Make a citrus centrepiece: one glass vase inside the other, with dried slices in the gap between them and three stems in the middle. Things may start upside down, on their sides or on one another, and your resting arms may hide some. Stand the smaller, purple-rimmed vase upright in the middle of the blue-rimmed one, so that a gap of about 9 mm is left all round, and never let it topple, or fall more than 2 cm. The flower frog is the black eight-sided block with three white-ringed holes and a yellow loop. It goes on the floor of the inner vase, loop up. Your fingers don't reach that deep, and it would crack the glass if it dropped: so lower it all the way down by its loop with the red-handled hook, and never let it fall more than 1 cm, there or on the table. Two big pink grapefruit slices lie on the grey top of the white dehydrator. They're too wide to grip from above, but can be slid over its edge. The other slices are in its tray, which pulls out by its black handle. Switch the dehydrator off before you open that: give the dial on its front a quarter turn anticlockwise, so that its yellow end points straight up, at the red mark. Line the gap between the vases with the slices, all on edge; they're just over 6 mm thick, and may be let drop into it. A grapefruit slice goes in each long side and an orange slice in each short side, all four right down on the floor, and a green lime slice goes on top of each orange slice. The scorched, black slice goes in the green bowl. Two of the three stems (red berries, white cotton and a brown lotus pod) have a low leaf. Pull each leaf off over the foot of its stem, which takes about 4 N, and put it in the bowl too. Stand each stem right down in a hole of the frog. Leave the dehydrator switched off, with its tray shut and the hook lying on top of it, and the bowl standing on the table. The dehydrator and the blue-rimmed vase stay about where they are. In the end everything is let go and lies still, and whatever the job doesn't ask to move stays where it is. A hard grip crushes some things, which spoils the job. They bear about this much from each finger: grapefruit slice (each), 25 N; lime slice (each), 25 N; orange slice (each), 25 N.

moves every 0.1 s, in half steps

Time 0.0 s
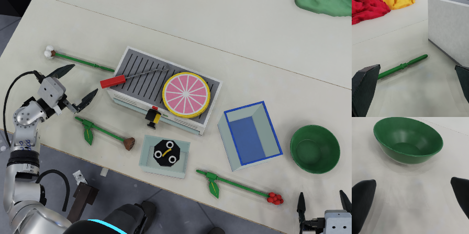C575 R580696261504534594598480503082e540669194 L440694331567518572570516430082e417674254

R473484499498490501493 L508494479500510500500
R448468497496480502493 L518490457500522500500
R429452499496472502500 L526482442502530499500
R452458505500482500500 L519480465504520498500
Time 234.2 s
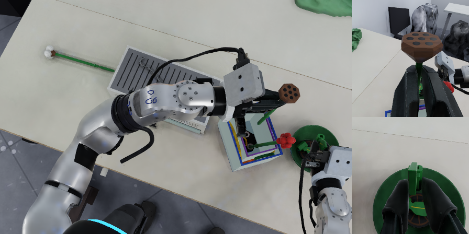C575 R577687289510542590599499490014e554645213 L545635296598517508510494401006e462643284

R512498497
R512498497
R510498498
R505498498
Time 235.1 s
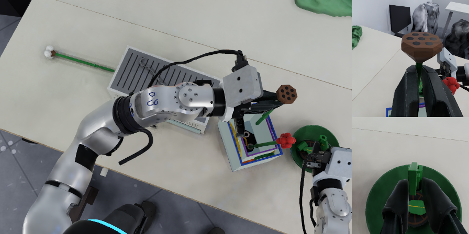C575 R579688289512543590599498488014e554645214 L545638297598518509510494401006e461645284

R502530499 L502578504
R502528499 L501578502
R501520497 L500576500
R499514498 L502578499
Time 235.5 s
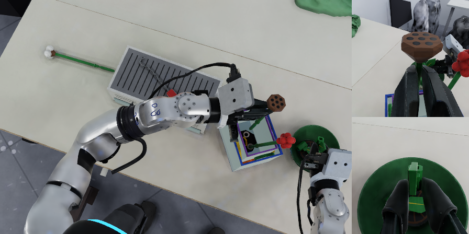C575 R580693289512543590599498488014e553649215 L545654297598518509510494401006e459655282

R499510498 L504572498
R496510500 L503550501
R497508499 L501528502
R496506500 L500516500
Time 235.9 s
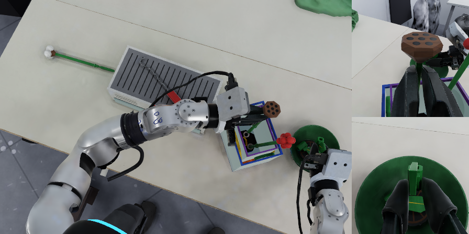C575 R580693289512542590599498488014e553649215 L545662297598517509510495401006e458659280

R496506500500498500518 L500512500
R496506500500498500518 L498510501
R496504500500498500515 L498508501
R497504499 L497506499
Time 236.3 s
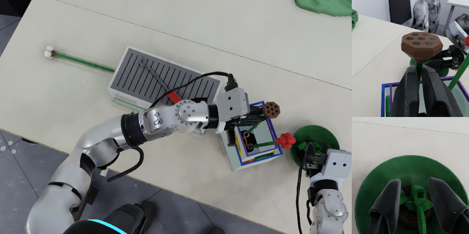C575 R580694289512542590599498488031e553649215 L545663297598517509510495401006e458660280

L497506499
L497506499
hold
R500484500
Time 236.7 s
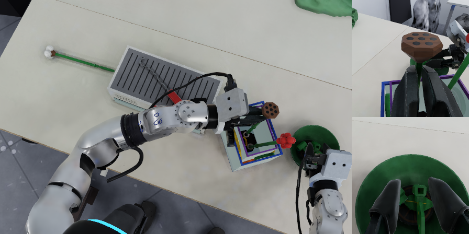C575 R579694289511542590599498488031e553650215 L545663297598517509510494401006e458660280

R500472500
R500464500
R501472502
R503474501
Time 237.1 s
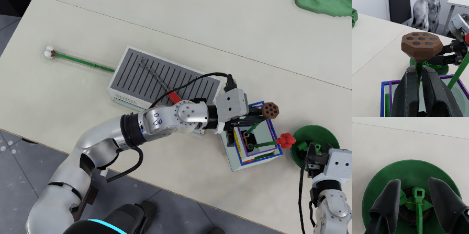C575 R579690288511543589599497490031e554646214 L545663297598517509510494401006e458660280

R503476503
R505472502
R503472503
R503472503
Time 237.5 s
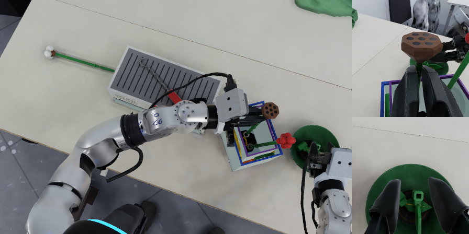C575 R579687288511544589599497490031e554644213 L545663297598517509510494401006e458660280

R503472503
R503478503
R505484502
R503488503
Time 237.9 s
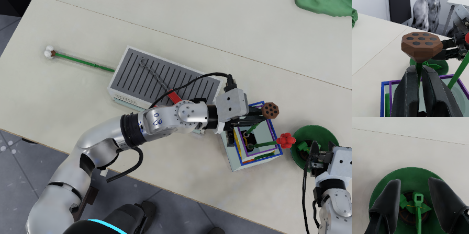C575 R579685288510544589599497490031e555643213 L545663297598517509510494401006e458660280

R505488502
R505488502
R505488502
R503492503
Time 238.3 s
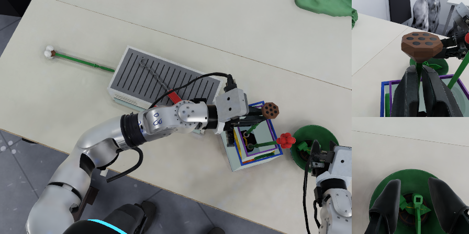C575 R579684288511543590599497489031e555643213 L545663297598517509510494401006e458660280

R503496501
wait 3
L500506500
L502512499
L502516499
